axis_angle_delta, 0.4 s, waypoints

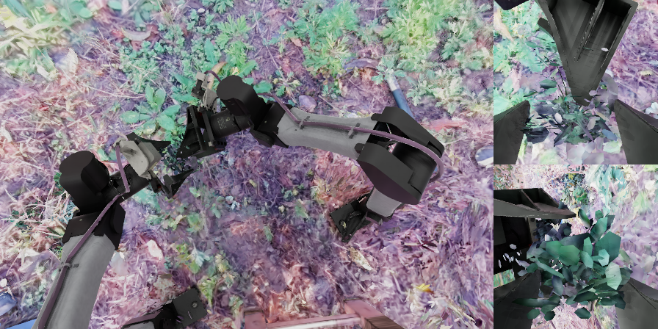R 333 58 319, 20 93 -32, 4 -33 -94, 68. L 334 83 325, 21 -93 -31, -97 -22 2, 86. Camera 145 -12 940, 16 -7 -99, -46 -89 -1

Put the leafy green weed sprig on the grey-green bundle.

right position: 0.1 0.3 0.4; rotation: 0.85 -0.31 0.42 0.9; gripper: 2.8
left position: 0.2 -1.4 -0.1; rotation: 0.00 -0.51 0.86 0.4; gripper: 8.7
